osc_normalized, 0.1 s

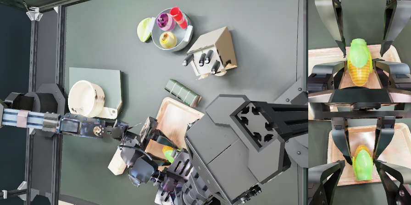R -127 -105 52, 31 59 -74, 88 -47 0, 55. L -114 -96 27, -34 -65 -68, -88 47 0, 41. Camera 0 -500 746, 4 55 -84, 4 -84 -55

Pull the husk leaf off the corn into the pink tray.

[0.000, 0.000, -0.003, 0.000, 0.000, 0.000, -1.00, 0.002, -0.002, 0.002, 0.000, 0.000, 0.000, -0.24]
